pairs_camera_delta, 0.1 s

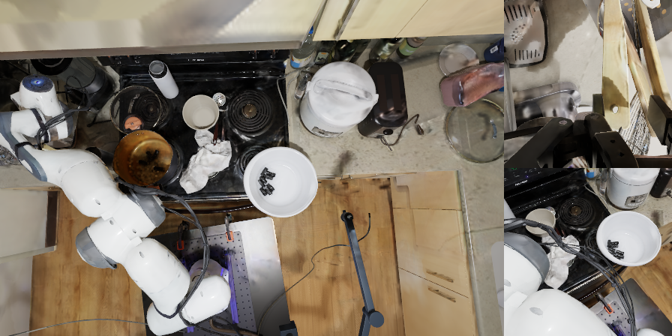R -762 -102 1045, -52 39 76, 7 91 -41, 41. Camera 1250, 0 -12 -99

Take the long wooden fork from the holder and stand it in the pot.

position x=-2 y=+2 z=+5 rotation rx=-0.2 ry=-0.1 rz=+0.0 grip=+1
